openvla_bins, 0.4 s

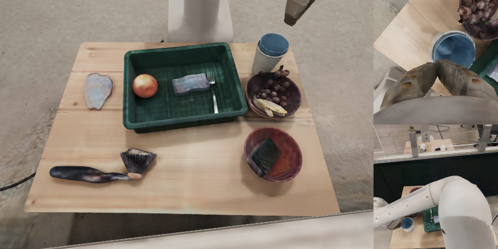R 291 -290 568, -12 55 82, -70 54 -46, 39. Camera 549, 0 -45 -90

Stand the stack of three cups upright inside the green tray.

129 128 131 128 128 128 51
